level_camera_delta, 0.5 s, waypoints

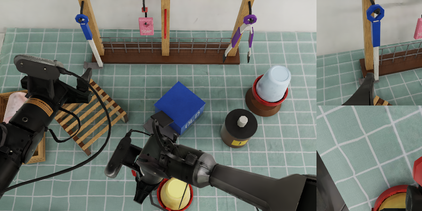R -36 778 170, -10 99 4, 41 0 91, 13. L -199 610 363, 23 43 87, 97 0 -26, 74. Camera 862, -2 91 41, 100 2 0

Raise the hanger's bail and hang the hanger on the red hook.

R517472494525504550487 L500500500500500500501
